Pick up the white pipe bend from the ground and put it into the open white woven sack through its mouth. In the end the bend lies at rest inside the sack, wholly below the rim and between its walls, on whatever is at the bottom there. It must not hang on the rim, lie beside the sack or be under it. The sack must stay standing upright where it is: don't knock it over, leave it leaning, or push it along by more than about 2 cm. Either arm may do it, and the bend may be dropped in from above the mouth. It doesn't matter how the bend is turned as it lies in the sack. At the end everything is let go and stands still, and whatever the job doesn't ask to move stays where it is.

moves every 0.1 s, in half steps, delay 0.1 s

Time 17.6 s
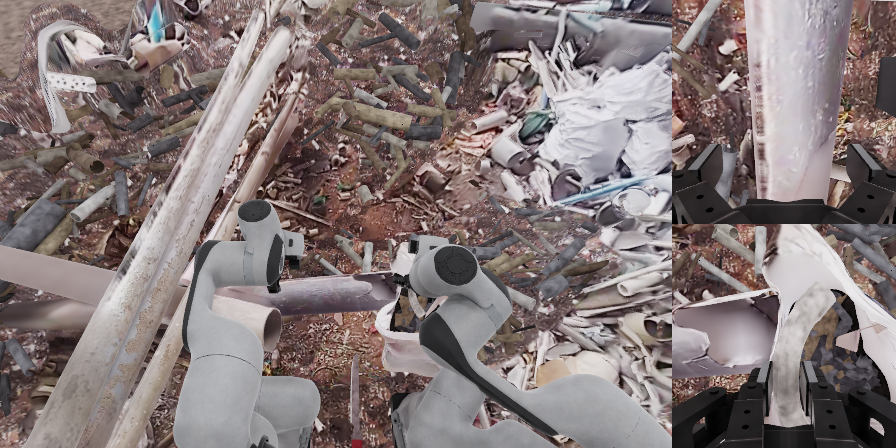C557 R544716343498596529599505490020e618687236 L452736359500600500500500400085e452651241

R516514490500488497490
R521516486500490500490
R520514488502492501490
R516512492500494500490
R512510494498494499490
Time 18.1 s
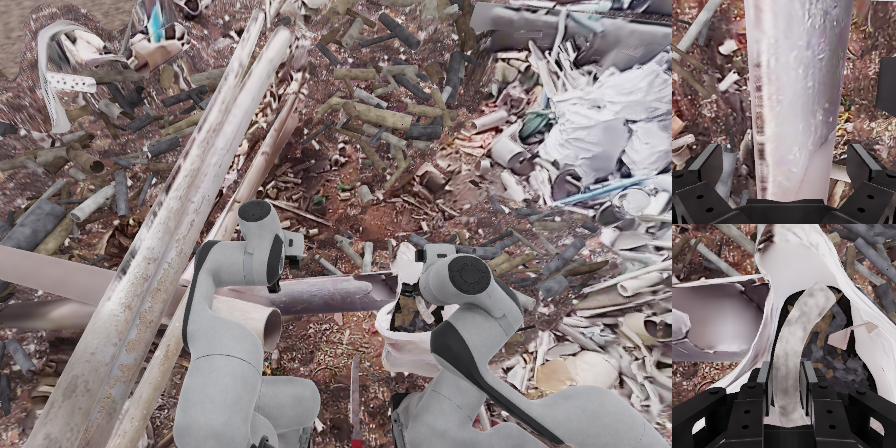C557 R548719341497596528600504498020e620694233 L452736359500600500500500400085e452651241

R512510494498494499490
R511508493501494498490e495516481
R511508493503494500490e493520477
R512508494
R505504497
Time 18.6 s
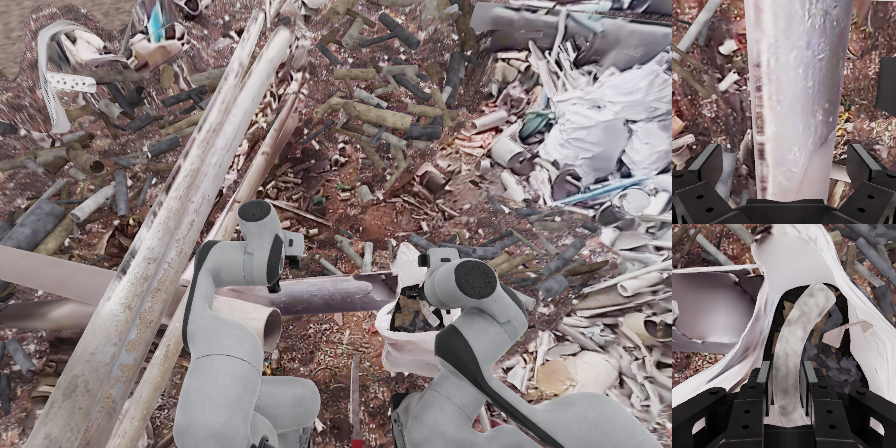C557 R551721339497596528600503502020e620698230 L452736359500600500500500400085e452651241

hold
hold
hold
R499500502499498502540
R499500502499500502540
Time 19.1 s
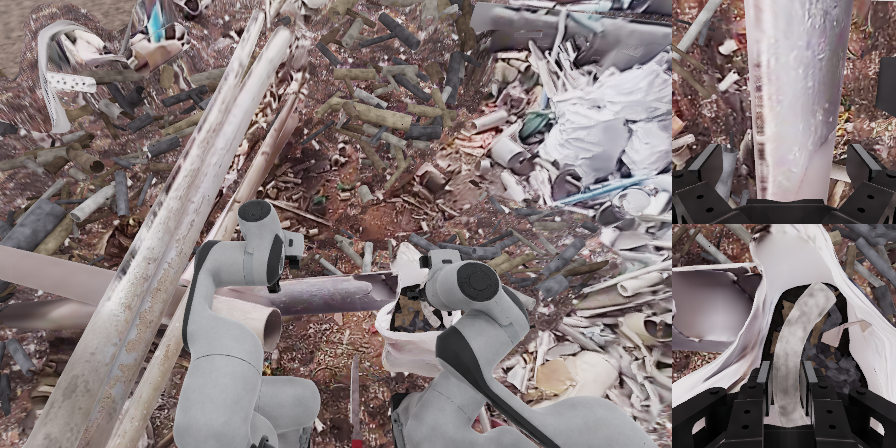C557 R551722339496596528600503503020e619699229 L452736359500600500500500400085e452651241

R500496500500500500540
R500496500501500498531
R501468496498500499523e488480496
R502442491498500499514e486470499
R503414487498500499506
